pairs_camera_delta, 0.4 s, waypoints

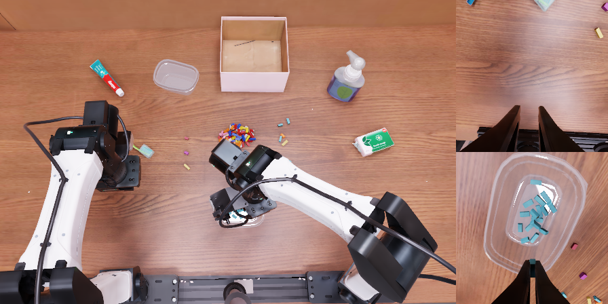R 58 116 841, 2 35 94, -41 -85 33, 4. L -230 70 792, 1 34 94, 100 -6 1, 19. Camera 909, 0 -34 -94

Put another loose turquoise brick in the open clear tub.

R: position x=-10 y=+12 z=+11 rotation rx=+0.0 ry=+0.6 rz=+1.3 grip=-3 | L: position x=+0 y=+0 z=+0 rotation rx=+0.1 ry=-0.2 rz=-0.1 grip=+1
